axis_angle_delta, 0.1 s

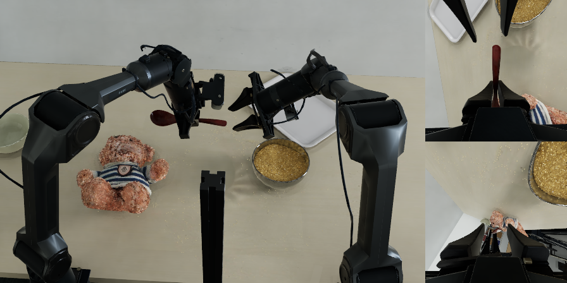R 387 -50 147, 4 76 -65, -92 -23 -32, 46. L 373 53 148, 26 -15 -96, -97 -2 -26, 9. Camera -410 -42 952, 66 4 -75, 6 -100 0

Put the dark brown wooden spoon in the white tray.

right position: 0.5 -2.0 0.1; rotation: -0.14 0.51 -0.85 10.1; gripper: 4.4
left position: 1.8 -3.1 -1.8; rotation: -0.57 0.07 0.82 5.7; gripper: 0.5
